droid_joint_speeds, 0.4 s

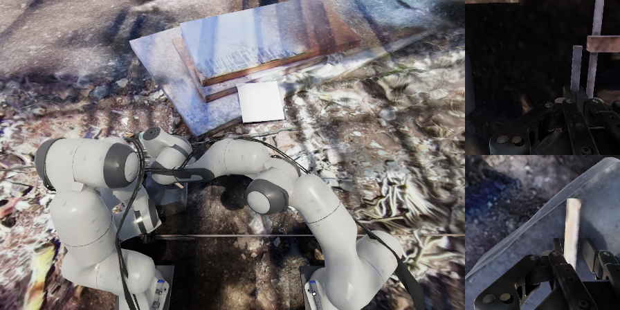R joints 40 62 28 -59 -28 114 12, 432 287 135, -1 -3 -100, -81 59 -1, 30. L joints -10 17 4 -173 -32 175 115, 202 373 21, -22 0 -97, 97 1 -22, 9. Camera -151 -15 1181, 57 3 -82, 1 -100 -2

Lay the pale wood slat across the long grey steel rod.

[0.00, -0.02, 0.00, -0.01, 0.01, -0.02, 0.01, 1.00, 0.00, 0.00, 0.00, 0.00, 0.00, 0.00, 0.01, 1.00]
